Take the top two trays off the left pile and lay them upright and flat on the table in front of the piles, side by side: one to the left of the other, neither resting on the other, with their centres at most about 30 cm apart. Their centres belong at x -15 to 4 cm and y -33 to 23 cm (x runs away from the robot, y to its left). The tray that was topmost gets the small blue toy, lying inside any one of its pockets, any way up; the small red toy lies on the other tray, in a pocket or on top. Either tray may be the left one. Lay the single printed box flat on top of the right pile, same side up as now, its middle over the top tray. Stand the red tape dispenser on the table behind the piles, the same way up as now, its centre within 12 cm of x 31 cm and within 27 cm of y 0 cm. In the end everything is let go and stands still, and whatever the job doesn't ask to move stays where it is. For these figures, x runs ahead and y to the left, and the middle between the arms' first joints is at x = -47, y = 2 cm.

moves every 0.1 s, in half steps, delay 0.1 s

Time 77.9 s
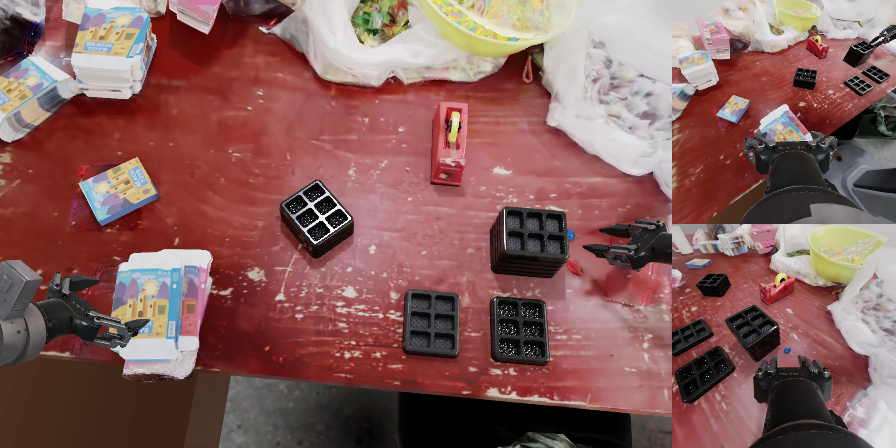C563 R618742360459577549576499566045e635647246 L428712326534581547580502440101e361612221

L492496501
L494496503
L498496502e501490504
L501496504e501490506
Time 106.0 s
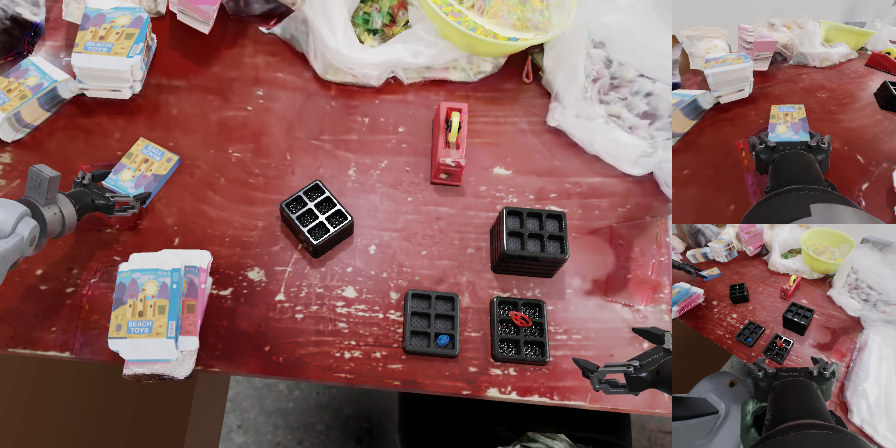C563 R598713306478582553592499540101e640596201 L411750399539563567586501449089e380642280

L500504498
L500504498
L500504498
L500504498
L500504498
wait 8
L506470497500502500500
L513440494500506500500
L538430498502508500500
L564442495504508499500
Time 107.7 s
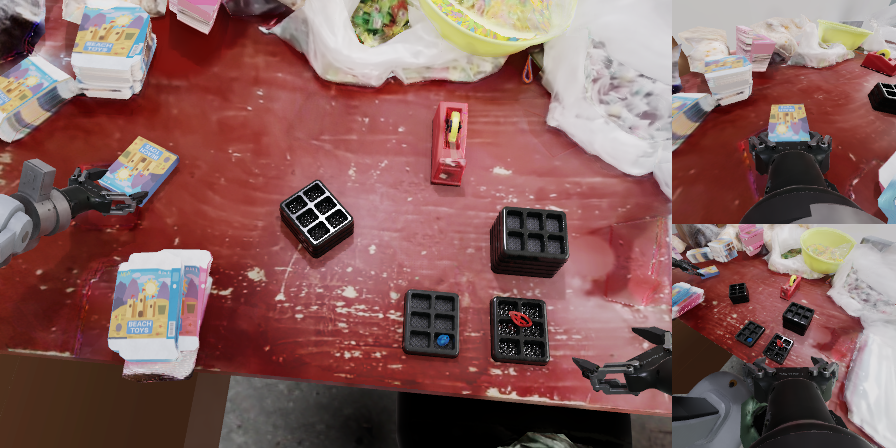C563 R598713306478582553592499540101e640596201 L411745397539565566585501448089e378639279

L581454488504510497500
L552468493502506498500
L550474496502504498500
L560476494502504500500e496506490
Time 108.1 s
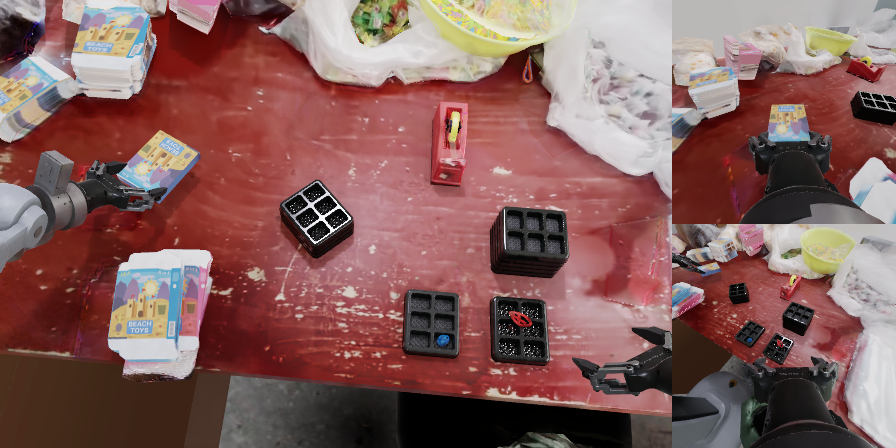C563 R598713306478582553592499540101e640596201 L423738395542564564583501444089e376635277

L579474489502508498500e496508490
L558478494503504495500
L552482495504504497500
L561484492502506500500
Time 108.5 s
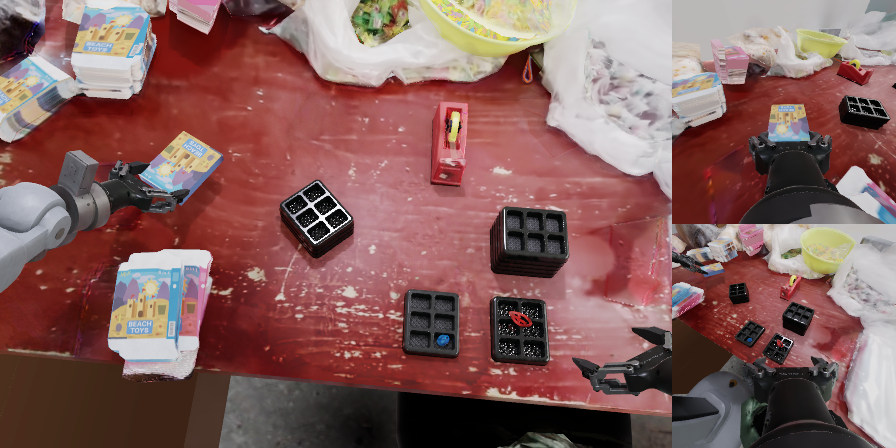C563 R598713306478582553592499540101e640596201 L434736392545564563581501441089e375636276

L579480489502508500500
L560480496504504497500
L558482494504504497500
L564482493502506498500
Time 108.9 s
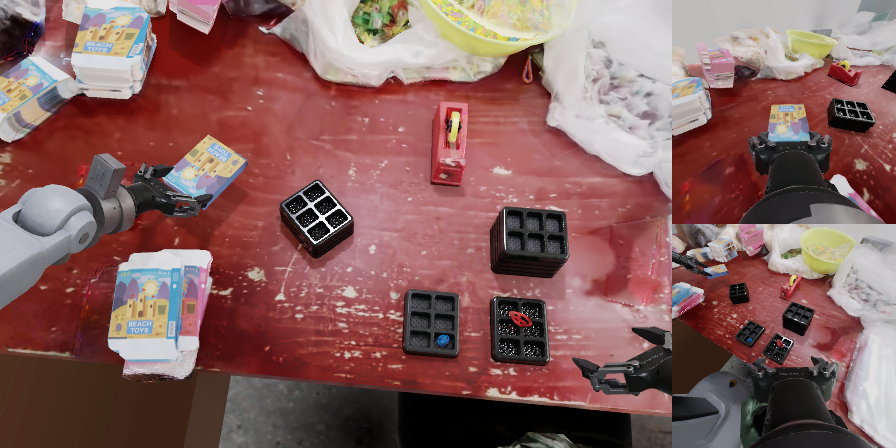C563 R598713306478582553592499540101e640596201 L445735390546564561579502439089e376636277

L583480488502508498500
L558478496e506516501
L558480494502504498500e506518499
L564482493502504498500
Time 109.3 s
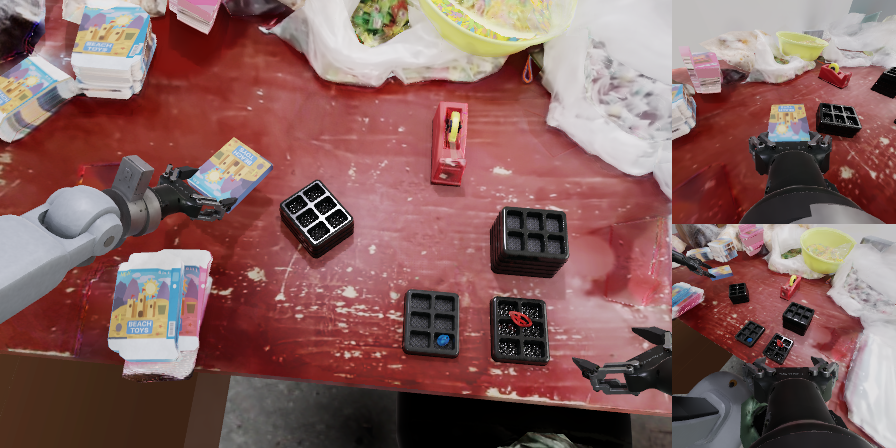C563 R598713306478582553592499540101e640596201 L457733387548564559577502436089e377638278

L583478488504508497500
L558482492504506497500
L554482495502504498500
L562480495502504500500
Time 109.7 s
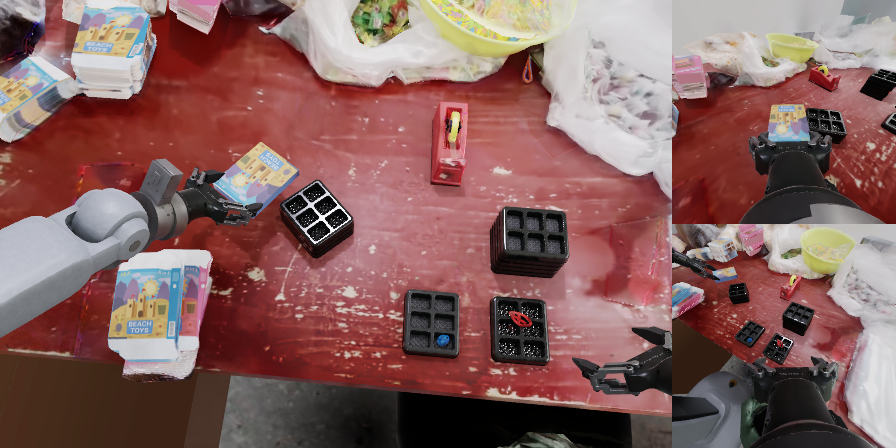C563 R598713306478582553592499540101e640596201 L468732384551564557574501433089e379640280

L583474490504508497500
L558478496504506497500e511518506
L552480497502504498500e513522506
L562482494502504498500
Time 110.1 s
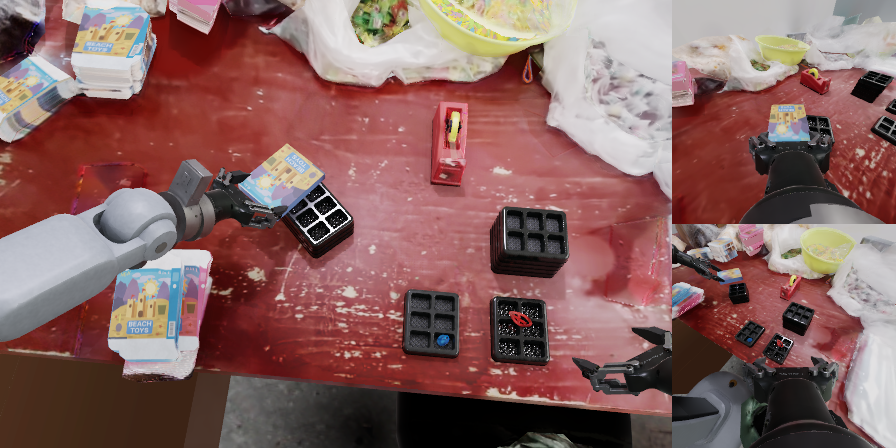C563 R598713306478582553592499540101e640596201 L480731382552564556572502430089e382643283

L581478488502506498500
L556482493
L554478495504504497500
L562480495504506497500
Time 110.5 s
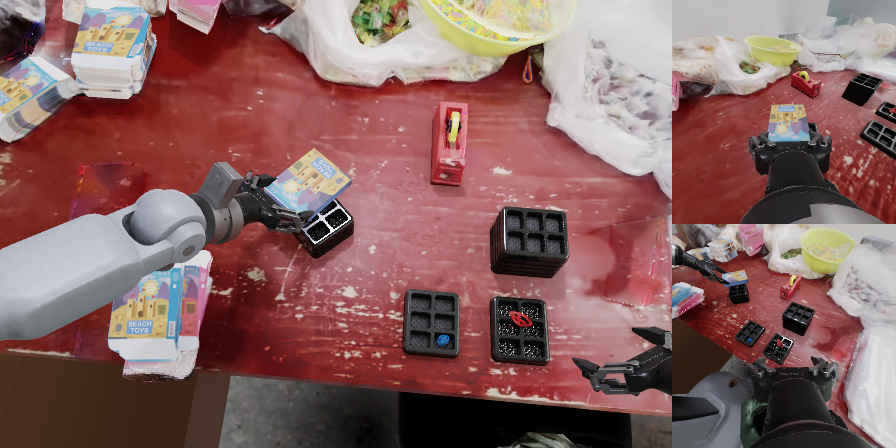C563 R598713306478582553592499540101e640596201 L491729379554565554570501428089e386646285

L581478488502508498500
L552480495
L552480495502504498500e520516511
L562480495502504498500
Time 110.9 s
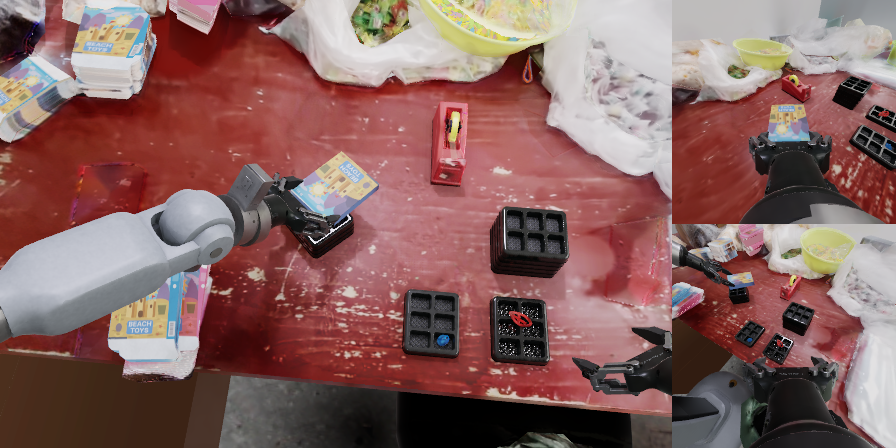C563 R598713306478582553592499540101e640596201 L503728376556565552567502426089e391648289

L581480488501506496500
L552484493
L550482496502504498500
L560480496504504499500
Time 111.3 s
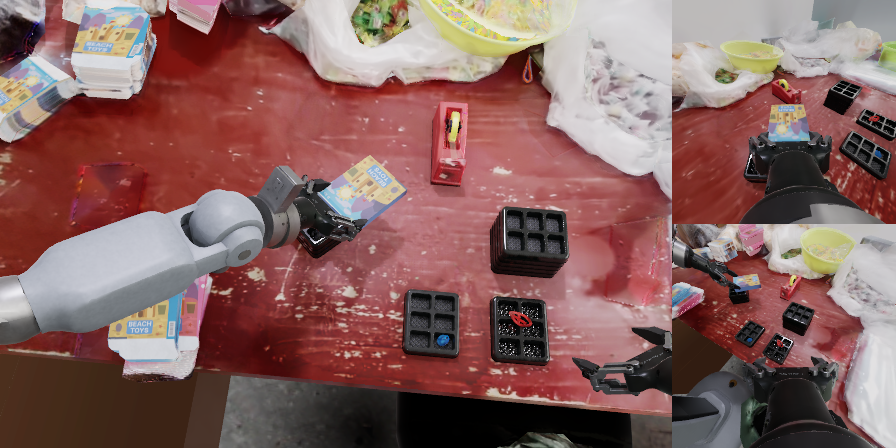C563 R598713306478582553592499540101e640596201 L515727373558564549564501423089e396652292

L580476490504506497500
L552482495
L548484498502504498500
L558484496502504500500e537492528
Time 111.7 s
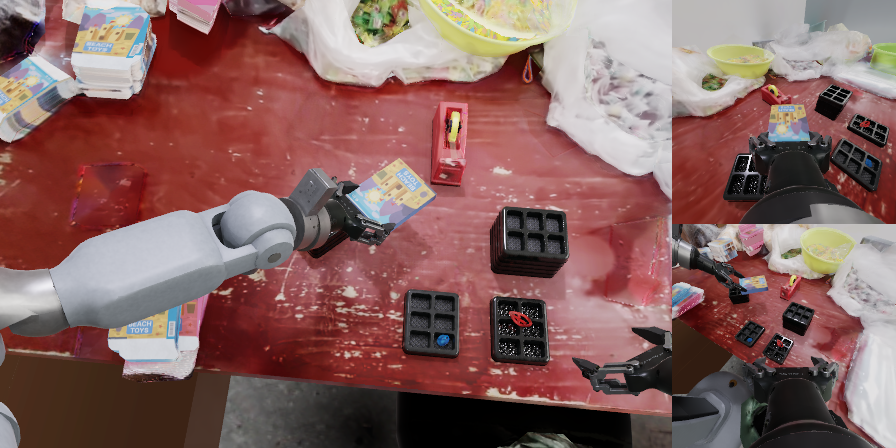C563 R598713306478582553592499540101e640596201 L527725371560564548561501421089e403654296

L577480489502506498500e546492535
L550484496
L546488498502502500500
L558486496502504500500
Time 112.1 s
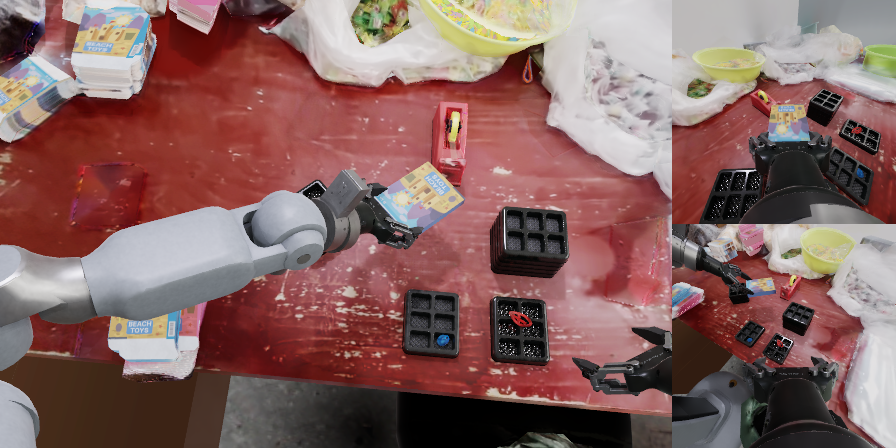C563 R598713306478582553592499540101e640596201 L538723368562564546559501419089e410653301

L579478487502508498500
L546486498e532484523
L546486498500502498500e535482525
L557486498502504500500
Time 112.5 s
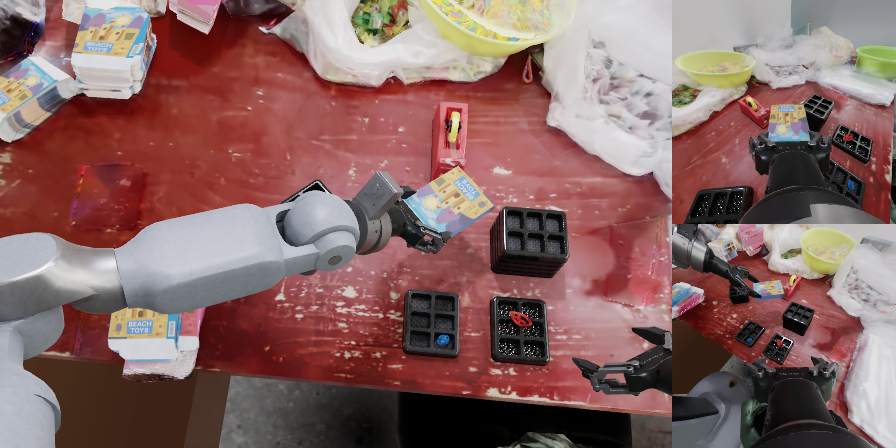C563 R598713306478582553592499540101e640596201 L550722365564564543556501417089e418653305

L577482489502506498500
L548486498
L546486498502502500500
L557486498502502500500e550480522
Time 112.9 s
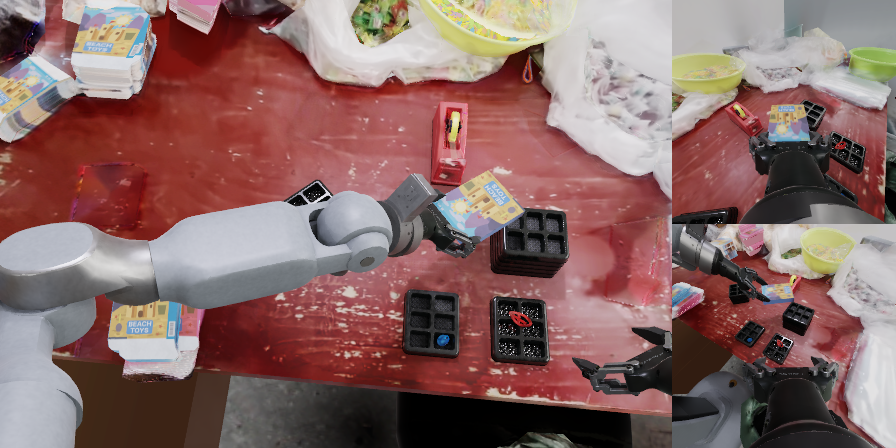C563 R598713306478582553592499540101e640596201 L561720363565564541553501415089e427653308

L577480489502506498500e563478524
L547486500
L547496500502502500500
L558502494500504500500
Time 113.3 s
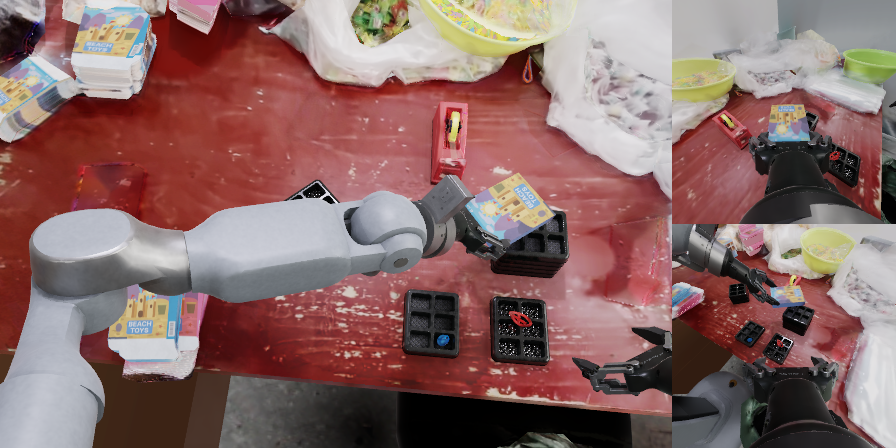C563 R598713306478582553592499540101e640596201 L573719360566564539550501414089e437651311

L569500488500506498500e561490510
L545500500e542484509
L528512507502502500500
L519522505502504500500
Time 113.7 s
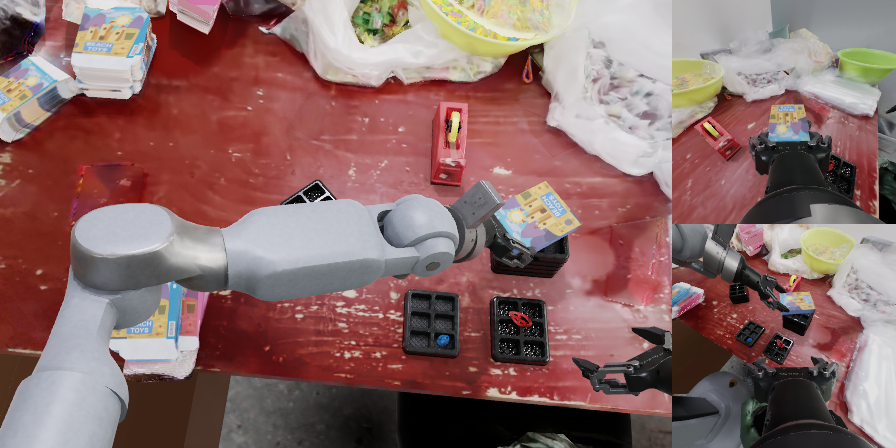C563 R598713306478582553592499540101e640596201 L583721358568564537547501412089e446650312

L517524503
L513520504502502498500
L513514502
L509512503500502500500
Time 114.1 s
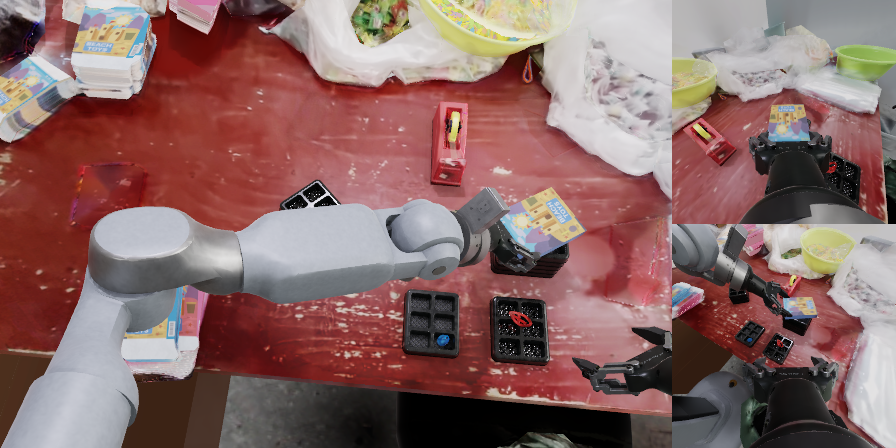C563 R598713306478582553592499540101e640596201 L586726358569564536545502411089e450651312

L508508501e511492502
L509504503
L505502507
L503504506
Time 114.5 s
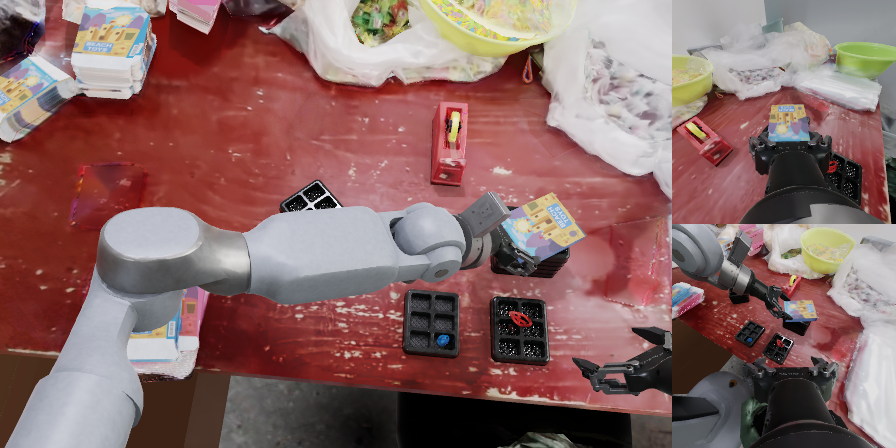C563 R598713306478582553592499540101e640596201 L588728357569564534544501410089e452651312

L501508506
L500506502
L500504502
hold
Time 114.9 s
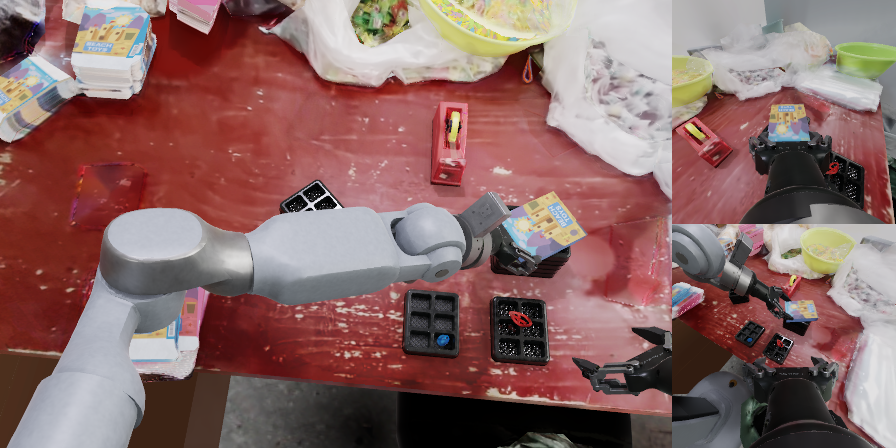C563 R598713306478582553592499540101e640596201 L588729358569564535544501410089e452651312

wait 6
L498502500500500500514
L498502500500500500513
L498502500500500500510
L500494502
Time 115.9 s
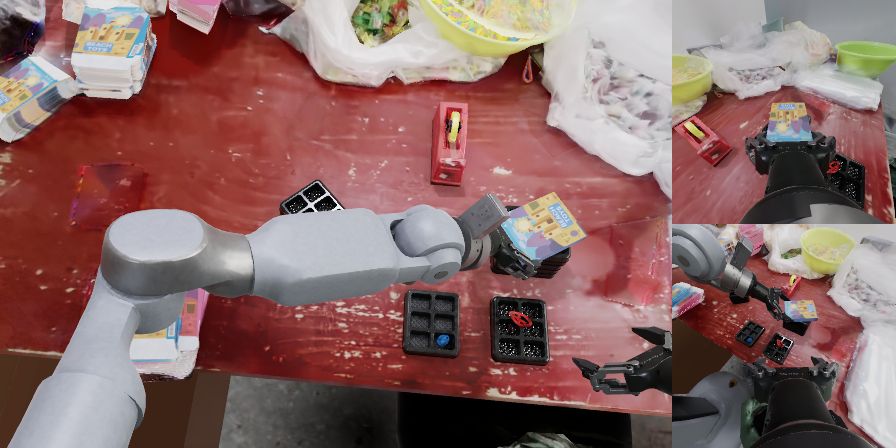C563 R598713306478582553592499540101e640596201 L588730357569564535544501410100e452652311

L502492502
L504492501
L504492501
L504484501
L502476502
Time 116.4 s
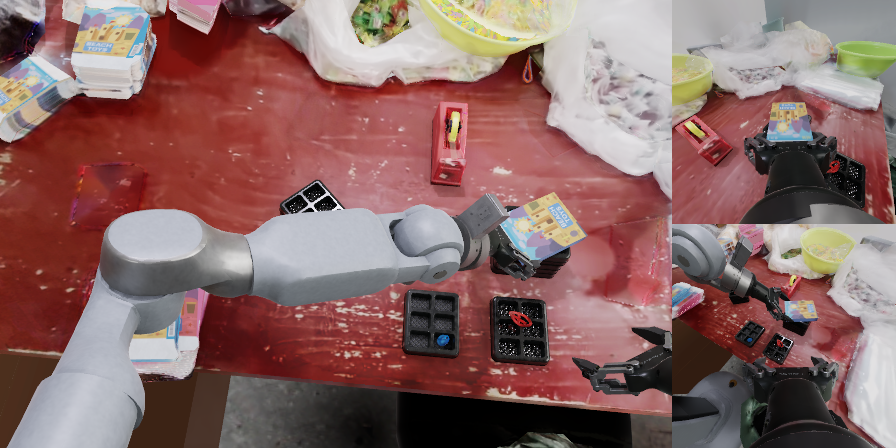C563 R598713306478582553592499540101e640596201 L588730358569564535544501410101e452651312

L494462499
L485450494
L471434485
L459424475
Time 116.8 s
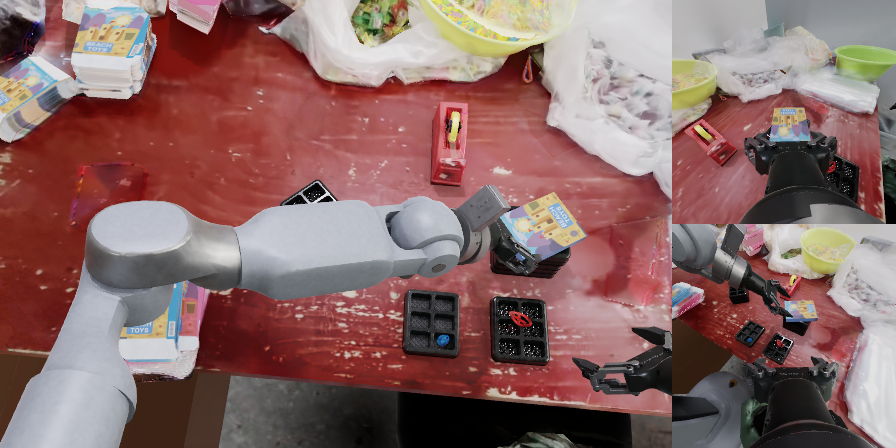C563 R598713306478582553592499540101e640596201 L585722357569564535544501410101e448648313

L450424470
L449424464
L447428462
L447426462e434444503
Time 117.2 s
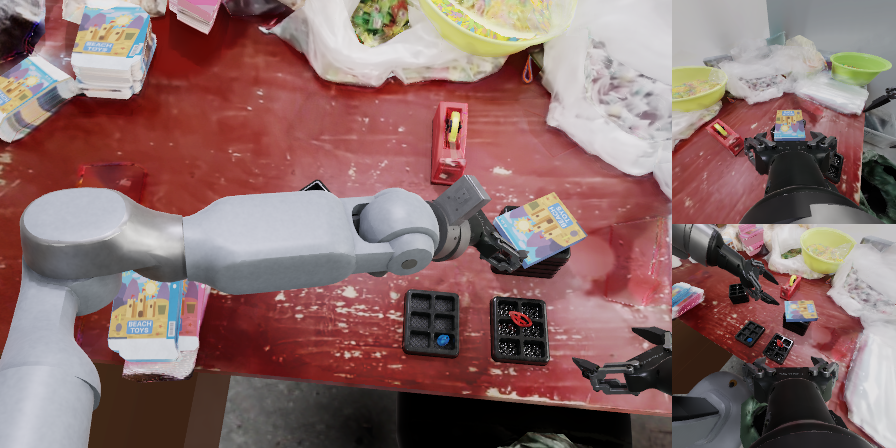C563 R598713306478582553592499540101e640596201 L574708352568564535545501411101e435643314

L471454474e462454504
L492484487
L499508492
L498504498
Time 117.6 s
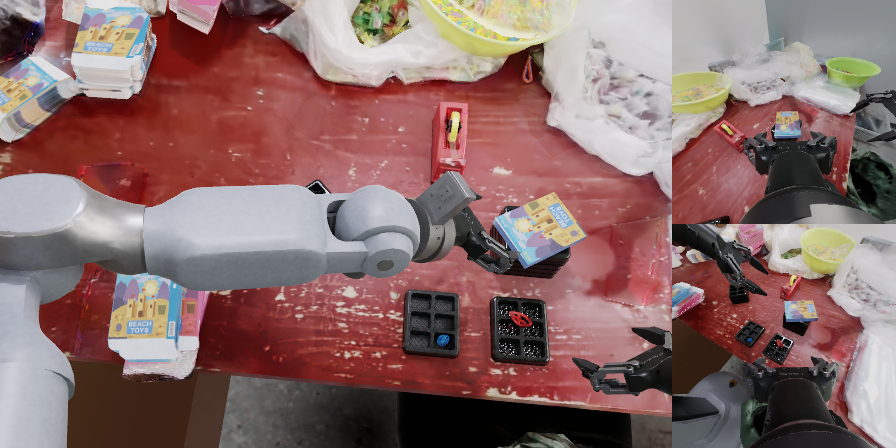C563 R598713306478582553592499540101e640596201 L569700349569563535544501410101e428636314

hold
hold
hold
hold
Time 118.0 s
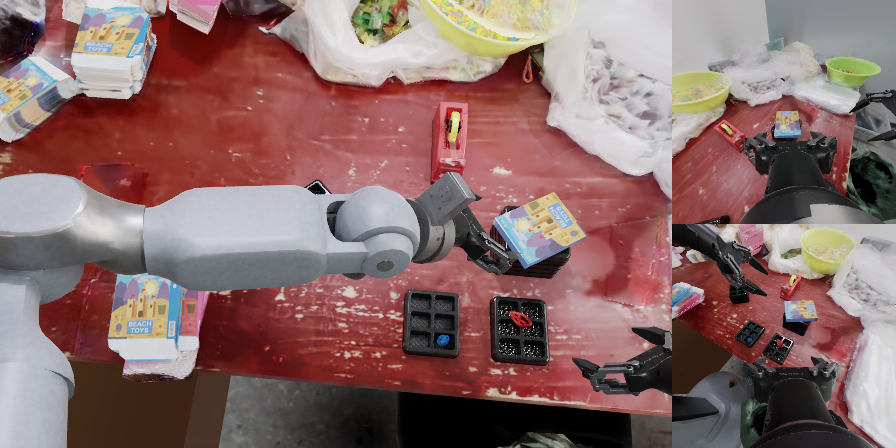C563 R598713306478582553592499540101e640596201 L569700349569563535544502410101e428636314

hold
hold
hold
hold
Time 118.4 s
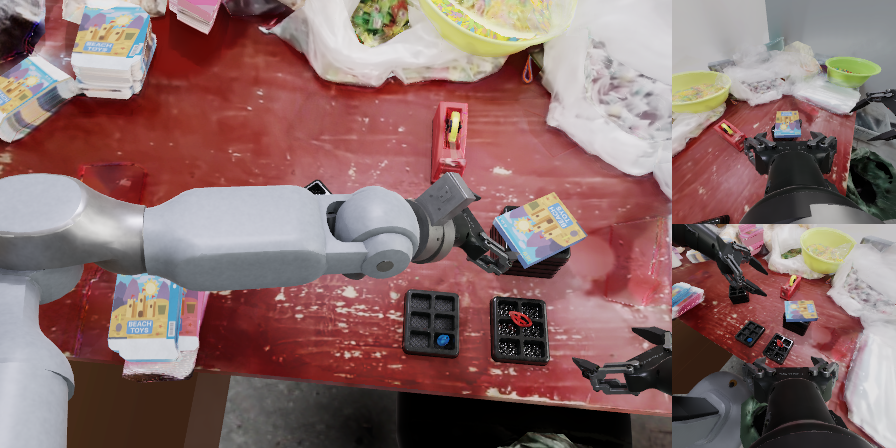C563 R598713306478582553592499540101e640596201 L569700349569563535544501410101e428636314

hold
hold
hold
hold
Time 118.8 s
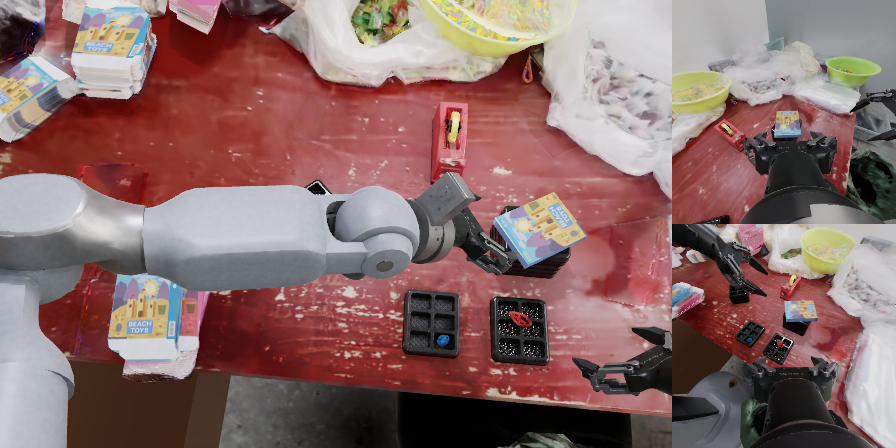C563 R598713306478582553592499540101e640596201 L569700349569563535544501410101e428636314

done
